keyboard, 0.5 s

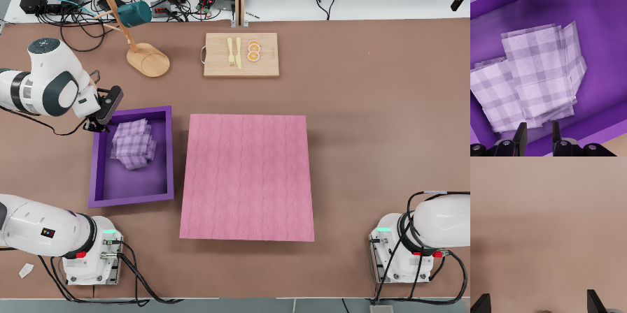R 581 531 586, 1 99 -16, 100 -1 -1, 89. L -446 859 434, 0 99 -10, -28 -10 -95, 27. Camera 1038, -1 94 35, 100 1 0

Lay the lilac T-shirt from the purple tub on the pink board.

L> a9 f16 w11 k2 e20 l2
